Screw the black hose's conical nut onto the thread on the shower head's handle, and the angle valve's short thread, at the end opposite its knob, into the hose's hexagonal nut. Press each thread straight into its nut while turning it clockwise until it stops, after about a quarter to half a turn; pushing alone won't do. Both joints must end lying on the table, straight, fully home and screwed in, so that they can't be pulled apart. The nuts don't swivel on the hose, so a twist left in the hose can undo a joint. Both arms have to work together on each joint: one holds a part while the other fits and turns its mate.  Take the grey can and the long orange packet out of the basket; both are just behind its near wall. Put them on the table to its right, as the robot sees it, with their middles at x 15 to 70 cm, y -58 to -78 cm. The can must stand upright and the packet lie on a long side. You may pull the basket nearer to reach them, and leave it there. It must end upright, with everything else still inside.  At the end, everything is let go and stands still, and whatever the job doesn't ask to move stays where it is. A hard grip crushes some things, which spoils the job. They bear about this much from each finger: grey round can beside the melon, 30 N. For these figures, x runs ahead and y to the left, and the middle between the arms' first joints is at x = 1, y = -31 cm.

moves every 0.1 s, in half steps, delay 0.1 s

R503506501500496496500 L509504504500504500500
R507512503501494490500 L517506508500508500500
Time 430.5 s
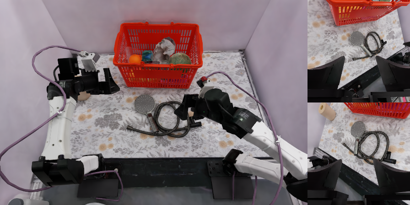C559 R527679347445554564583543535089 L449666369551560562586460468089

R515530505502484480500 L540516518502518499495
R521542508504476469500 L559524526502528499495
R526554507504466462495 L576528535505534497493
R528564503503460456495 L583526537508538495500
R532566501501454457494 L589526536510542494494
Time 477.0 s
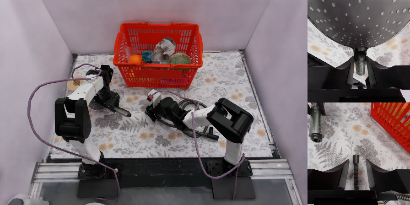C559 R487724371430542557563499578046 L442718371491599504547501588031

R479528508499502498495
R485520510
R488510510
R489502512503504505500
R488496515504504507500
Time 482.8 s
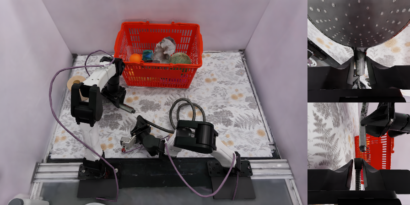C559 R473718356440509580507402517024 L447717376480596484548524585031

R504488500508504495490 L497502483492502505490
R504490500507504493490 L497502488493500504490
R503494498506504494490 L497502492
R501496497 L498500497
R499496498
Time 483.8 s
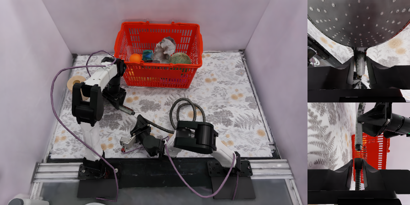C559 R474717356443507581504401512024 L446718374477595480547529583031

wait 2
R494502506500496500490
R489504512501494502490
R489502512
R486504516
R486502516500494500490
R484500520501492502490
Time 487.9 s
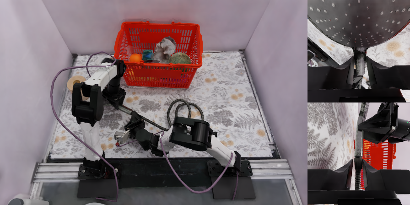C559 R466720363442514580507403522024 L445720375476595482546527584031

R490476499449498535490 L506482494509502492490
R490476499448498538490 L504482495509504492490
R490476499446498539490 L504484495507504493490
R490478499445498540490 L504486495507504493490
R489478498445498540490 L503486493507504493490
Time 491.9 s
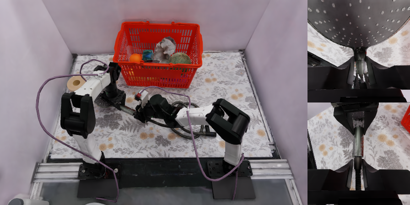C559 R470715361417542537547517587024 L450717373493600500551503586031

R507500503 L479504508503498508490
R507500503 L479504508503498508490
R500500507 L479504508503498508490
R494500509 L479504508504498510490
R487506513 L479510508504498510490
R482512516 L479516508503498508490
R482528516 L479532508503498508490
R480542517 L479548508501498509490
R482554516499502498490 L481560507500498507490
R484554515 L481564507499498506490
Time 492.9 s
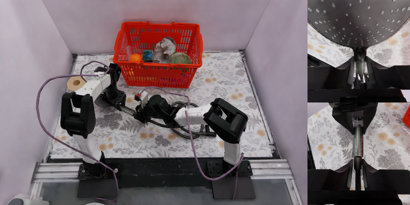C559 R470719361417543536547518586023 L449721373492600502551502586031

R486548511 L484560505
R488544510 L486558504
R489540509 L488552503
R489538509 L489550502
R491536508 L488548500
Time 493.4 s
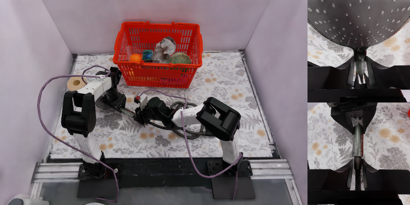C559 R469725362418544536548518586023 L448726374491600503551502586031

R491528508 L490542499495498503490
R491528508 L490540499495498503490
R491528508 L490542499494498502490
R493532507503502501490 L489546498494498502490
R493528507 L491542496494498502490
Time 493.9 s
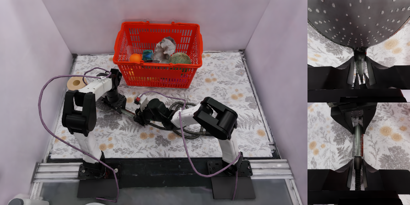C559 R469728362418544536548519586023 L448729374491600503551502586031

R493522507 L491536496494496502490
R493518507 L489532498494496502490
R493516507 L491530496494496502490
R493516507 L490530495492496503490
R493516507 L490530495492496503490
R492514505 L491526496494498502490
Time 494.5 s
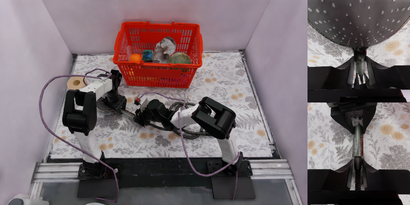C559 R469730362418545536548519586023 L448731374492600502551502586031

R493504504 L492516498
R493494504 L492506498
R495490503 L493500497
R495490503 L493500497
R495490503 L494500499
R496490505 L494500499
R496490505 L494500499
R496490505 L494500499
R496492505 L494500499
R496492505 L494500499
R497492507 L494500499
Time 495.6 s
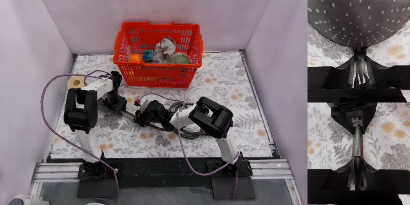C559 R469732362418545536548519586023 L448734374492600501551503586031

R496492505 L494500499
R496492505 L494500499
R495492503 L494500499
R495492503 L496500498
R497492502501500502516 L496500498499498503514
R497492502501500502516 L496500498499498503514
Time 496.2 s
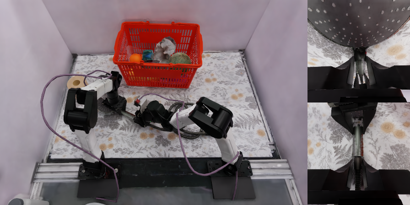C559 R468732362418545536548518586023 L448734374492600501550503586031

R497494502501500502515 L496500498499498503513
R501502494 L515498502
R506512487493496497500 L527498502501500490500
R506512487493496497500 L527496502501500490500
R506512487493498497500 L527496502501500490500
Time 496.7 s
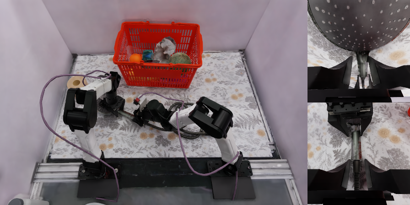C559 R467730364418542539549516586038 L443734373486599500549507587043

R512500490493498497500 L523484502501500490500
R516486492492498495500 L522470505501500490500
R528456499497494492500 L512446504503500493500
R538426504501492490500 L506420501504500495500
R545402512505486485500 L491400494507500496500
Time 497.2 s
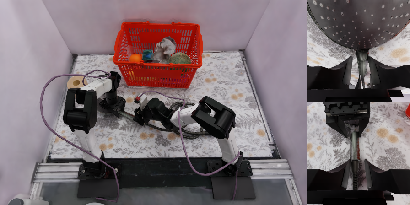C559 R470725366419543539549516586038 L445732372489599497550508587044

R548396517509480480500 L479388482507500496500
R552394522512472471500 L463388464505500497506
R559400522515468464500 L447394451503500498506
R567408519515464460500 L437396438503502498508
R572414516515460457500 L432398430
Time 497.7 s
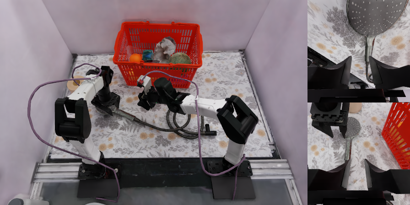C559 R477701375419544538543502590038 L440715366489599499548506587049

R573420515513460456500 L430402423503504498506
R576422516513458456500 L429406417
R577426520513460461500 L430408416499506498507
R575436526513460461500 L431406418499508498505
R563476531506464465507 L455428448501510497500
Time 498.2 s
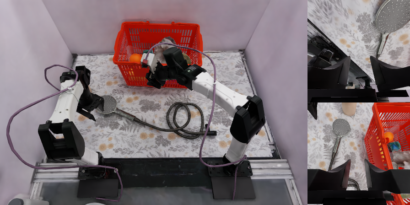C559 R491670388421551535525475594038 L424697349490599499546505589059

R549512533497468466507 L477456472502510499500
R535538525491472470505 L499480491501512497500
R520546506486478478500 L502488503503508498500
R513542501488482484512 L502490511506506498500
R504536500486484490512 L501490513507504500500
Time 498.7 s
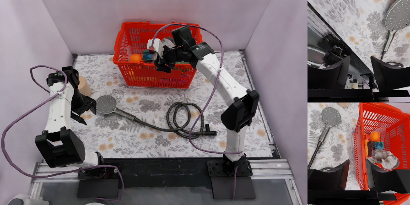C559 R499666399425558531513467593046 L421692344490599497548507587059

R500528512489486493509 L500490514507502500500
R499530513490490495500 L500492512507502500500
R504536510487492494500 L500494507
R501534502487492494500
R497528502488492496500
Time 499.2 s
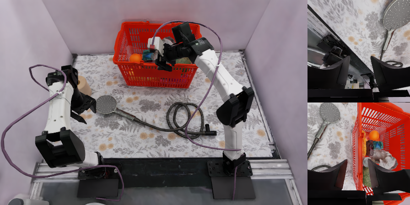C559 R500667403425560529509466594057 L421691345491600499549505587059

R496528500488492496500
R496530500488492496500
R496530498486492497500
R495532492486492497500
R497532488486492497500
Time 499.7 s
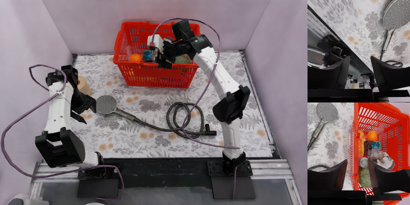C559 R500667406426560529508465593057 L421691345491600500550505587059

R496530486486492497500
R493528485487492499500
R493528485487494499500
R496528486487496499500
R498522489490496499500
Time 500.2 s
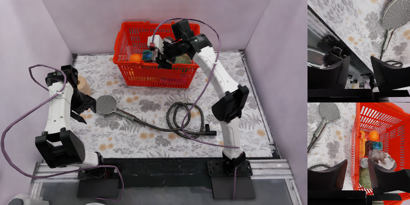C559 R499668406425561525506468594057 L421691345491600500550505587059

R498518494492498498500
R500514496
R500508500
R501496502
R501490502
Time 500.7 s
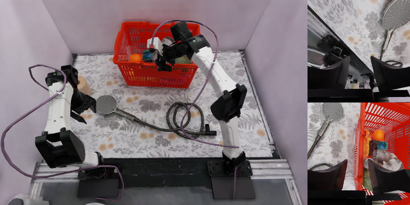C559 R499672404426563522504472596057 L421691345490600500550505587059

R499490503
R499490503
R499490503
R501494502
R500498500
hold
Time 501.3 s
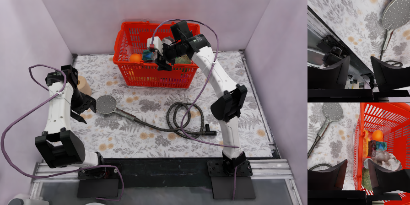C559 R499671405425563522504471596057 L421691345490600500550504587059

hold
R500512507502502499500
R499524513502504499500
R497538518
R498540523503506501500
R498524523507506503500
R498514523509506504500
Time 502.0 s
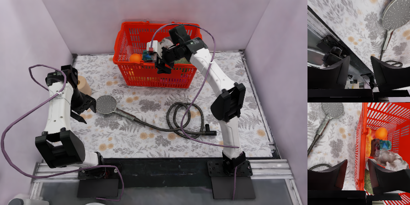C559 R499680406427565520504475597057 L421691345490600500550504587059

R501502521509506504500
R502494518510506505500
R502492515509506504500
R505490511509504504500
R504486510509504504495
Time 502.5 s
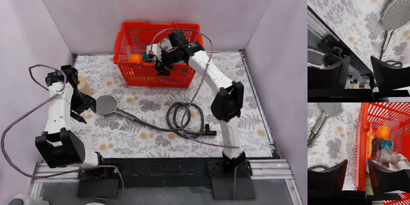C559 R498684408426565521504474596057 L421691345490600500550504587059

R504488510509504504495
R504488507507504503500
R504484507508504502489
R504478507509504504489
R503478505509504504482
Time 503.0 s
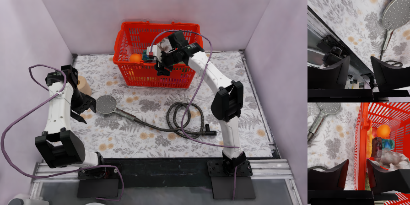C559 R498686409426564521505474596042 L421691345490600500550504587059

R505478504507504503488
R505474504507504503492
R506476498506504501500
R505478497506504501500
R505480497
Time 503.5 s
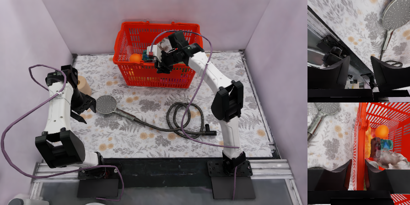C559 R498686409426564523505472596031 L421691345490600500550504587059

R503488501
R500496504501502502470
R499508506500502500470
R497512499496500498481
R499514498494500499484
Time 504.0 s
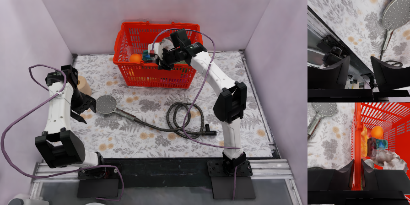C559 R499682410426562526507468595017 L421691345490600500550504587059

R500514500494500499484
R500512500494500499484
R499512498
R499512498
R499512498
R499512498
R499512498
R499512498
R499512498
R499510498
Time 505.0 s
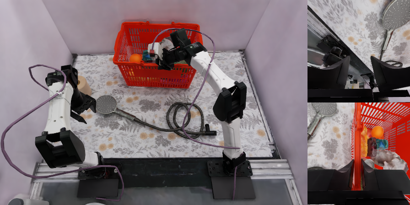C559 R499682410426562526507469595017 L421691345490600500550504587059

R499510498
R499510498
R499510498
R499510498
R499510498
R499510498
R500510500
R503510493
R505508490
R513510473
R522510456
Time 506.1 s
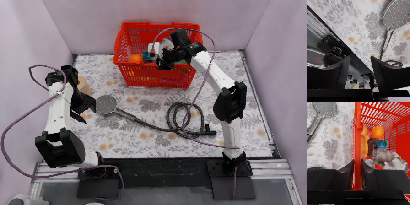C559 R499682410425561526508470595017 L421691345490600500550504587059

R530510436
R540508418496500493490
R547508402492500491490
R550508395491500489490
R547508399491500489490
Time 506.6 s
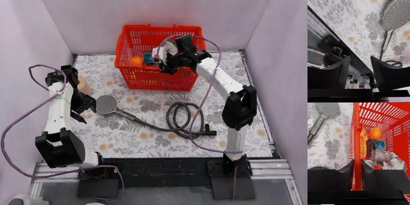C559 R503682403423557528509466594017 L421691345490600500550504587059

R543506407491500489490
R536506418494500490490
R528506435494500490490
R525506439494500490490
R523506443494500490490
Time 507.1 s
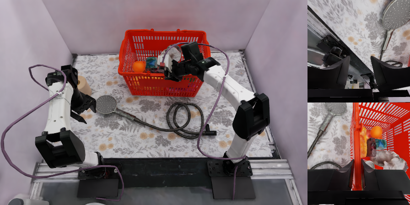C559 R508682393423558528509467594017 L421691345490600500550504587059

R525506442494500490490
R525506439494500490490
R524506440494500490490
R522506446494498490490
R521506447494498490490
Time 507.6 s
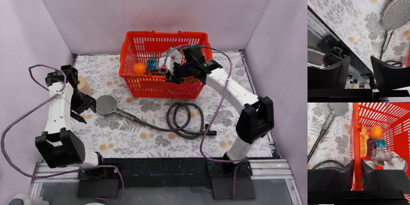C559 R509682390423558528509467594017 L421691345490600500550504587059

R521504447494498490490
R522504448494498490490
R521506451494498490490
R519506455494498490490
R517504456495498492490
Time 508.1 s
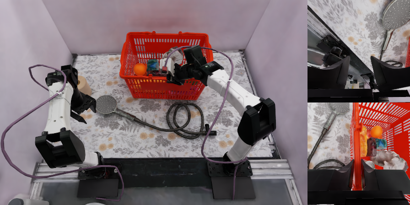C559 R510682389424558528509467594017 L421691345490600500550504587059

R517504456495498492490
R517506456494498490490
R516504462495500492490
R511504469495500492490
R511504472494500494490
R508504476494498494490
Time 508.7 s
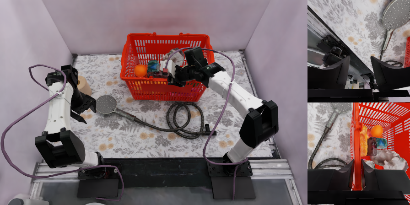C559 R511682385425560528509467594017 L421691345490600500550504587059

R507504481495498496490
R506504484
R505504485
R505504485
R502504489
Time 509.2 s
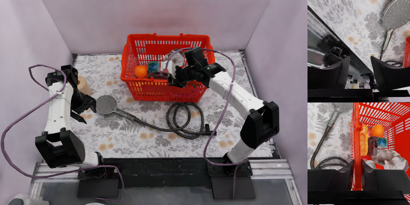C559 R512682384425561527508468594017 L421691345490600500550504587059

R502504492
R500504496
R499504498
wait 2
R497502499500500500529
R497502499500500500529
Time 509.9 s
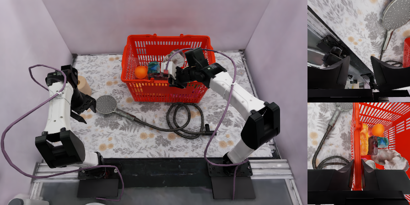C559 R512682383426562526508469595018 L421691345490600500550504587059

R497502499500500500527
R492480517510500505500
R491478520510500505500
R491478520510500505500
R491478520510500505500
R492464517510500505500
R491450513510500505500
R492430510508504505500
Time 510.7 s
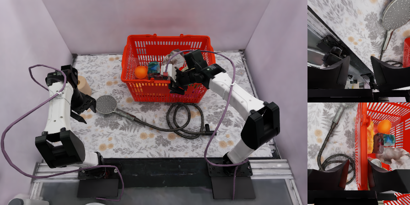C559 R513684380427565523507474596046 L421691345490600500550504587059

R494418506503510505500
R501428509495520503500
R507444512487530501500
R513466518478540499500
R515480524473548498500
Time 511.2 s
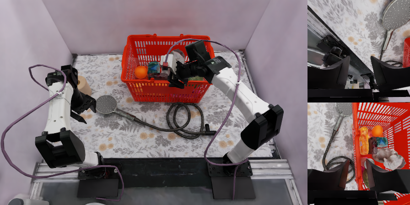C559 R512670380427563527516477596046 L421691345490600500550504587059

R514488526471552499500
R515488528471554499500
R517486530474556500500
R518484531477558501500
R517488534477560501500
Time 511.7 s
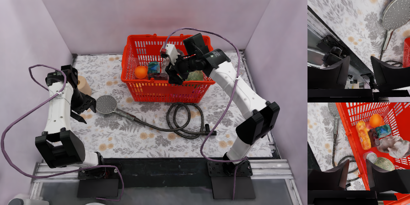C559 R514668382435568533540493591046 L421691345490600500550504587059

R517490534478560499500
R516494537480560498500
R519496538483560499500
R519500538483562499500
R520500539485562498500
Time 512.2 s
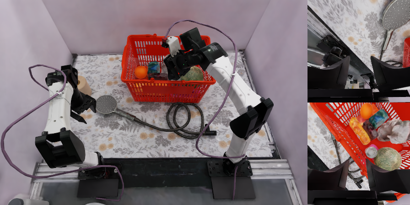C559 R515667386447574541567506574046 L421691345490600500550504587059

R520502542487564499500
R521506541489564498500
R522512538490564495500
R523514540491564494500
R523516540493564493500
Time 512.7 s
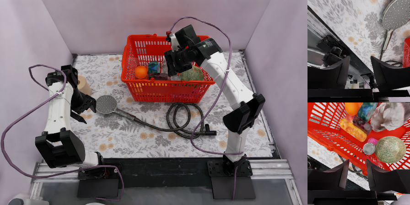C559 R517669390463580547588513547046 L421691345490600500550504587059

R524520537493564493500
R527524535495564492500
R527524535496566490500
R529528534498566489500
R529528534501566490500
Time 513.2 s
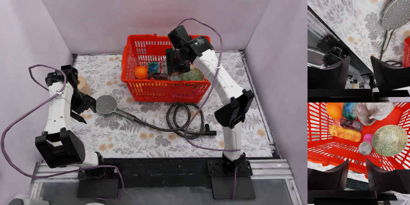C559 R518674394483585549598512513046 L421691345490600500550504587059

R529532531501560490505
R528530530502552489505
R525522529504542491500
R522518524506530491514
R518514522505522492514
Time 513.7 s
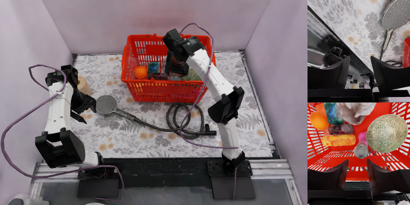C559 R521682397500588547598509483054 L421691345490600500550504587059

R517512520505516492510
R517518520505512492500
R516520521505510492500
R517520523505510492500
R515510524507508493500
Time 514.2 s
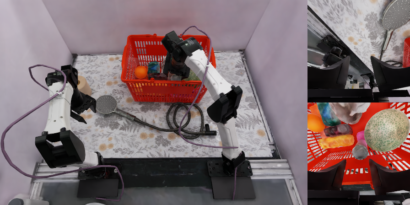C559 R521684396503590544597507478064 L421691345490600500550504587059

R514502526510508494500
R514504526510506494500
R514502526510506494500
R514502526510506494500
R513498527510506494500
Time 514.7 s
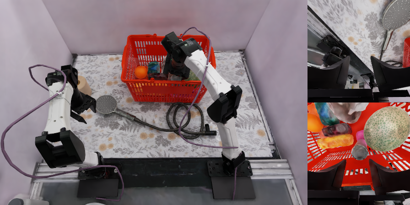C559 R521685396504590544597507477064 L421691345490600500550504587059

R513500525508506495500
R510500520507504496500
R507500515506504498500
R504500510
R502500503
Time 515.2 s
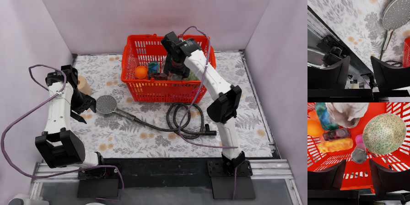C559 R522685399507588548597506476064 L421691345490600500550504587059

hold
R502502496
R502502496
hold
R501496497
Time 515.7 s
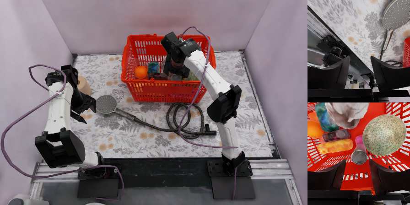C559 R522686399507588548597505476064 L421691345490600500550504587059

R498494497
R498494497
R498496497
R499496498
R499496498
R499496498
R499496498
R499496498
R499496498
R501500497497498502500
R501506497494498502500
R501514494490498504500
R501520494488498503500
R500532496485498502500
R498542494485496502500
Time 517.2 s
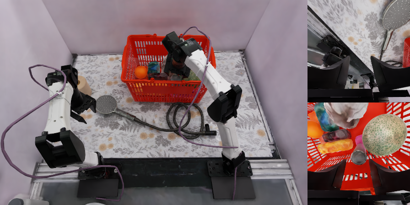C559 R523686399506589546596507475064 L421691345490600500550504587059

R497550495484496501500
R495558496484496501500
R493548500487496501500
R492546503489496502500
R490544504489496502500
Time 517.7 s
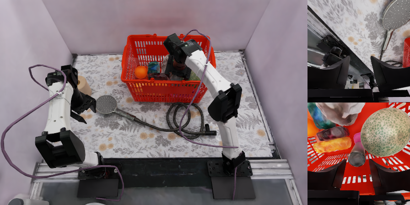C559 R524690399505591541596506474064 L421691345490600500550504587059

R492548505489496502500
R492544505491496501500
R493544504491496501500
R492542503490496499500
R492538503493496500500
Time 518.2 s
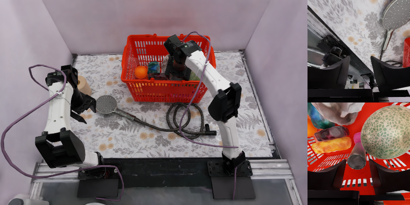C559 R523694399504592539596507474064 L421691345490600500550504587059

R493532504493496500500
R495530503494496499500
R494528502494496499500
R494526502494496499494
R496526500494496499494
